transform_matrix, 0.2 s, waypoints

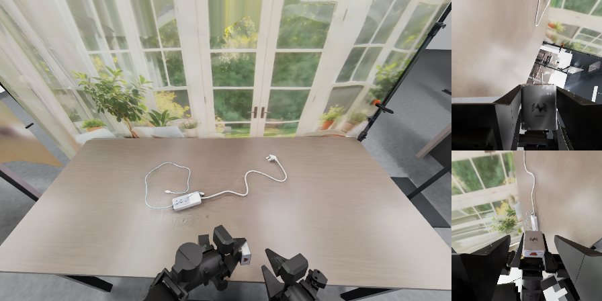R 231 -115 145, 82 50 -29, -36 4 -93, 63. L 271 -49 123, 52 -81 -27, 38 -7 92, 38. Camera 92 -4 693, 72 2 -70, 4 -100 1
right matrix: 0.456 -0.356 0.816 0.231 -0.864 0.041 0.501 -0.115 -0.211 -0.934 -0.289 0.145; gripper: 0.063
left matrix: 0.767 0.382 0.515 0.271 0.580 -0.068 -0.812 -0.049 -0.275 0.922 -0.274 0.123; gripper: 0.038

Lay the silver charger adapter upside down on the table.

right matrix: 0.469 -0.365 0.804 0.230 -0.855 0.039 0.517 -0.108 -0.220 -0.930 -0.294 0.142; gripper: 0.065
left matrix: 0.768 0.381 0.516 0.271 0.577 -0.059 -0.815 -0.049 -0.280 0.923 -0.265 0.124; gripper: 0.025
